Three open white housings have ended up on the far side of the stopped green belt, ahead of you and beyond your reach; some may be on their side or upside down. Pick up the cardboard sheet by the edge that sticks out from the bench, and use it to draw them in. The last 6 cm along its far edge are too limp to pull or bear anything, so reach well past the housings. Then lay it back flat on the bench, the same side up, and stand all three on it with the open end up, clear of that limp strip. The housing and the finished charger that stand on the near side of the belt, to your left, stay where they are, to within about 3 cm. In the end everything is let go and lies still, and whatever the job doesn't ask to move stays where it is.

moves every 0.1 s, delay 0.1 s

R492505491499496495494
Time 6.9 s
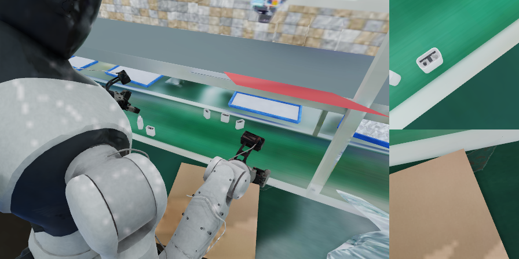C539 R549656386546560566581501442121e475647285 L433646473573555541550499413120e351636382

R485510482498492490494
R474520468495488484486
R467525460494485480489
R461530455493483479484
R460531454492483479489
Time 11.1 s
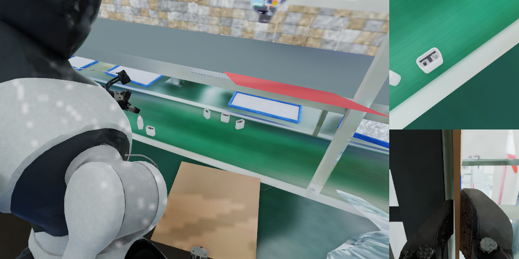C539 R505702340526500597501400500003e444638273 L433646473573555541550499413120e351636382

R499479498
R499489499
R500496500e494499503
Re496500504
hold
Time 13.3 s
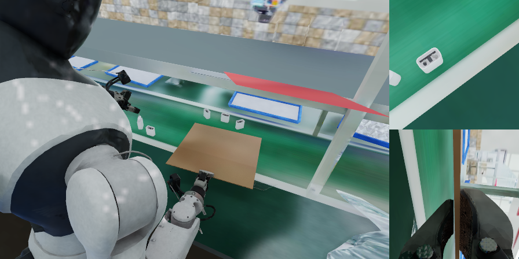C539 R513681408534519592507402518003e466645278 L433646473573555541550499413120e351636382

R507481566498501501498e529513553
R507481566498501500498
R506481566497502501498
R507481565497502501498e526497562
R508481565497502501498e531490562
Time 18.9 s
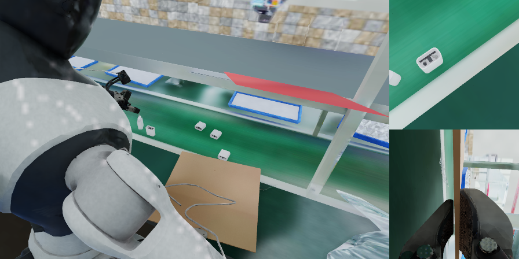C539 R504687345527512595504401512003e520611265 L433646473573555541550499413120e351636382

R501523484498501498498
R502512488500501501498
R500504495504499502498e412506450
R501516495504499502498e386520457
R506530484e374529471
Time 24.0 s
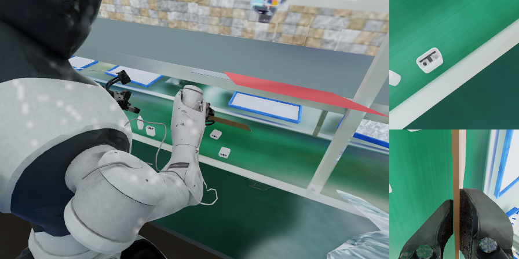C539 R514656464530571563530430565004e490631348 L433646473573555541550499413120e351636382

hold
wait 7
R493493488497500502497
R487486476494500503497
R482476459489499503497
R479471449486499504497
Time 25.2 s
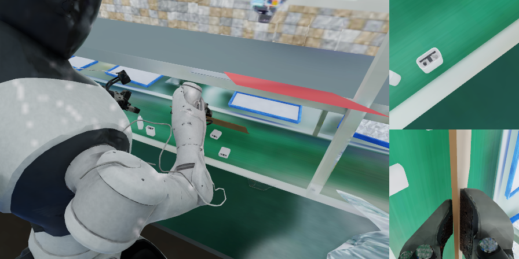C539 R510653458526577559534436569004e498628346 L433646473573555541550499413120e351636382

R478476447490499503497
R479483444493499500497e578440478
R487492453495499497497e558450480
R499496471498499494497
R499498489
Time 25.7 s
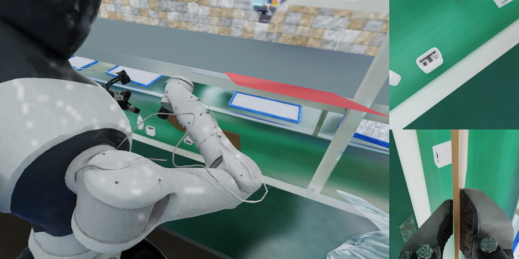C539 R500646436522584550536446576004e523612339 L433646473573555541550499413120e351636382

R499499497e504493499
Re504493501
R502499500
hold
hold
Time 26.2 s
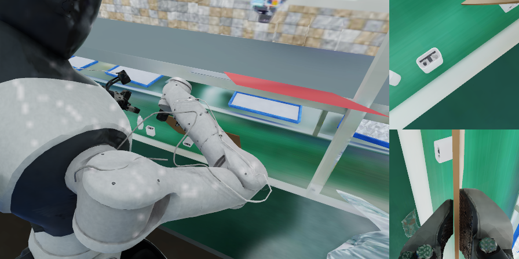C539 R500646434523584550535446576003e525610336 L433646473573555541550499413120e351636382

hold
R498494493505500497497
R495489486511500495497
R487498471517499493497e515504466
R482506460520498491498e515508454
R480521448518495491498
R480531444517495493498
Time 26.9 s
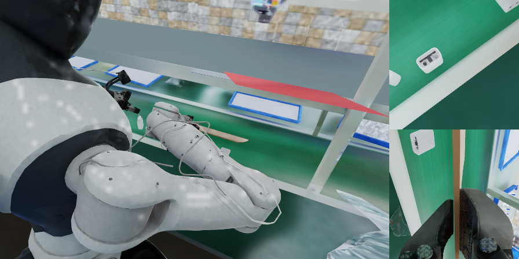C539 R497643423533563571526422557003e529612322 L433646473573555541550499413120e351636382

R486538439513495494498
R491539439511495495498
R500539440508497497498e493499430
R505540440505497498498e491491433
R509538439505498498498
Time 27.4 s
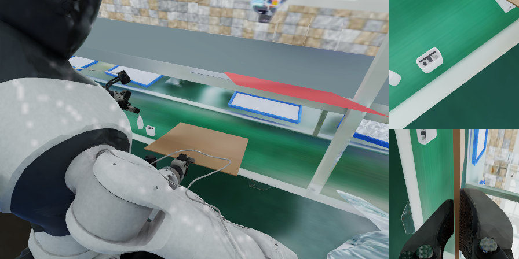C539 R494658395532538587514407535003e529616290 L433646473573555541550499413120e351636382

R511539439505498497498
R511538440505498497498
R511539440505498497498
R510537441506497497498
R510538440505497497498
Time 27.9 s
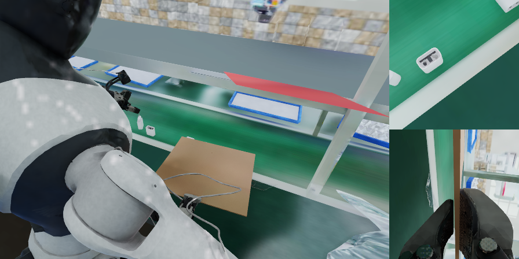C539 R499674367530523593509403521003e525609269 L433646473573555541550499413120e351636382

R511537441505497496498
R511536443505497496498
R506538457504498498498e476519485
R503539472498501496498e460519471
R501524484498501498498
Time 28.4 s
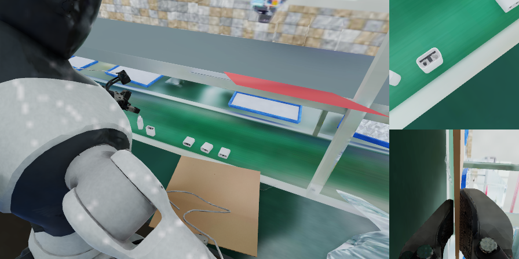C539 R504690343526512596502401512003e518613263 L433646473573555541550499413120e351636382

R502512487499501501498
R501503495504499502498e412505449
R502515496504499502498e384520455
R507530486502502500498e371530469
R516537469498505499498e382526481
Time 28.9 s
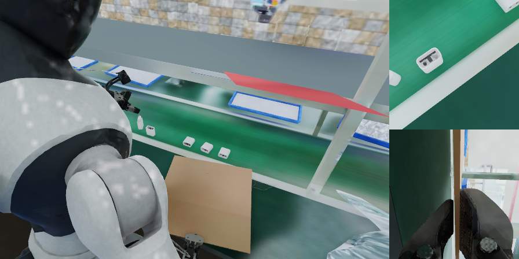C539 R499694348521508597503400507003e500619253 L433646473573555541550499413120e351636382

R519540458495507499498e399521493
R516532458494507500498e431511498
R510519470495506500498e466503500
R505507488497504500497
R502503497
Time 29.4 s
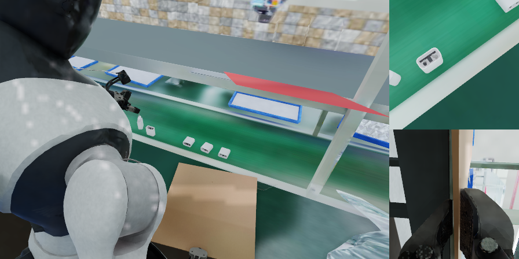C539 R504704339526510596502400509004e471626250 L433646473573555541550499413120e351636382

R501502499
R501502499
R501502499
R501502499
R501502499
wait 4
R500500500500500500522
R500500500500500500522
R499498501501499500516
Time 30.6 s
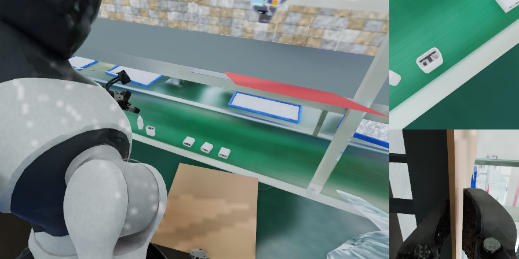C539 R504705339527512596503401511015e471626250 L433646473573555541550499413120e351636382

R499498501
R499498501
hold
hold
R496499489499499500500
R495500478497499501500
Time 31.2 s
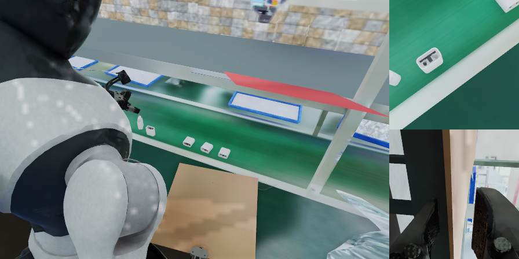C539 R504705338526511596503401511024e471625249 L433646473573555541550499413120e351636382

R496495473496500505506
R496487475496499508506e496474480
R497471489497501516500e500461475
R501457501498505523500
R503462526501505522500
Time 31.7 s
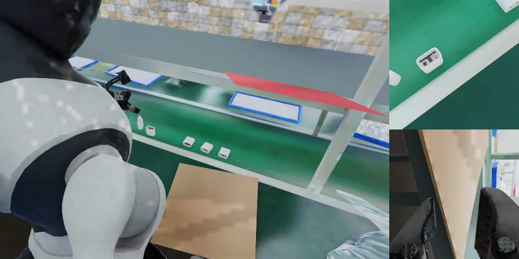C539 R503697329525521594522404516030e470615242 L433646473573555541550499413120e351636382

R507478542502507520500
R513488555503509519509
R515493562504509517509
R517494565504510517510
R518493566504510517506
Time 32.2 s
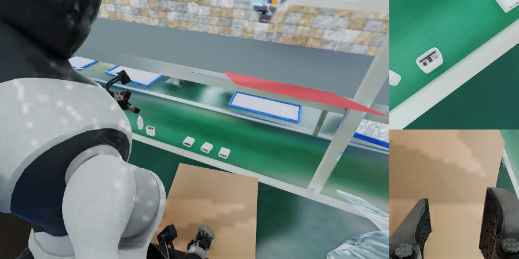C539 R508691352529530591557418509039e474615242 L433646473573555541550499413120e351636382

R518492566504510517508
R518493566504510517505
R518493566505510517508
R519494566504510517506
R519495565503510517508
